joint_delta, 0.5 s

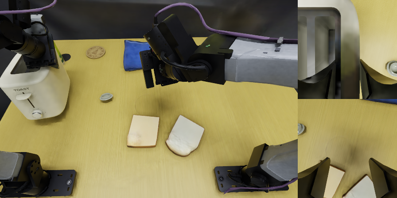R joints 52 83 62 -25 27 26, 279 -52 174, 74 22 -64, 27 -96 -1, 72. L joints -1 81 62 -32 -9 -8, 354 327 160, 62 15 -77, 19 -98 -3, 36. Camera -81 -9 557, 58 -1 -82, -2 -100 0

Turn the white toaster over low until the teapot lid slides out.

R577619498688596510499 L488427418616468499464
